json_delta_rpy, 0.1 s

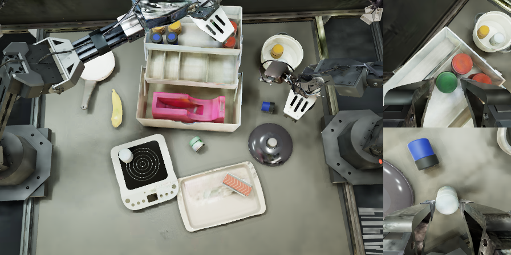R 119 -303 36, 1 1 -100, 81 -58 0, 32. L 302 -86 171, 28 -37 -89, -79 -62 1, 37. Camera -185 -2 943, 27 -1 -96, -4 -100 0

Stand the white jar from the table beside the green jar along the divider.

{"right": {"grip": 0.30}, "left": {"position": {"x": -0.3, "y": -0.6, "z": 13.7}, "rotation": {"roll": -0.5, "pitch": -0.3, "yaw": 0.0}, "grip": 0.56}}
